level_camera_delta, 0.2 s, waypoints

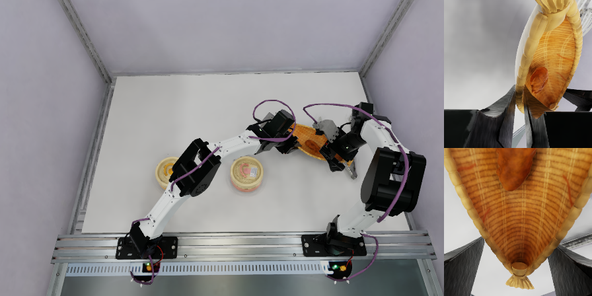R 393 915 459, -23 96 15, 64 3 76, 77. L 258 913 525, 59 70 41, 57 -72 39, 7. Camera 968, -2 87 49, 100 2 0

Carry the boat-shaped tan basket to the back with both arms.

R498519507503497501499 L495531500497498504493
